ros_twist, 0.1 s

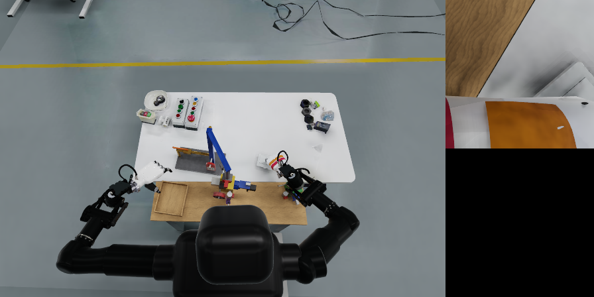R 448 -242 52, -14 18 -97, 85 53 -3, 94, tips -73 87 180, -76 204 194, -69 120 144, -87 119 134, -108 124 126. L 340 290 158, -17 -46 -87, 90 -43 6, 94, tips -2 115 175, -4 228 175, 17 144 132, 32 153 122, 53 161 116. Camera -15 8 1237, 44 1 -90, 1 -100 -1

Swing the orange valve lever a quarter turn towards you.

right_twist: {linear: {x: 0.001, y: 0.003, z: 0.002}, angular: {x: 0.00, y: 0.00, z: 0.00}}
right_gripper: {position: 0.094}
right_thumb: {thumb_x: 0.000, thumb_y: 0.000, thumb_z: 0.000}
right_index: {index_x: 0.000, index_y: 0.000, index_z: 0.000}
right_middle: {middle_x: 0.000, middle_y: 0.000, middle_z: 0.000}
right_ring: {ring_x: 0.000, ring_y: 0.000, ring_z: 0.000}
right_little: {little_x: 0.000, little_y: 0.000, little_z: 0.000}
left_twist: {linear: {x: 0.060, y: -0.005, z: 0.000}, angular: {x: 0.12, y: 0.01, z: 0.09}}
left_gripper: {position: 0.094}
left_thumb: {thumb_x: 0.000, thumb_y: 0.000, thumb_z: 0.000}
left_index: {index_x: 0.000, index_y: 0.000, index_z: 0.000}
left_middle: {middle_x: 0.000, middle_y: 0.000, middle_z: 0.000}
left_ring: {ring_x: 0.000, ring_y: 0.000, ring_z: 0.000}
left_little: {little_x: 0.000, little_y: 0.000, little_z: 0.000}
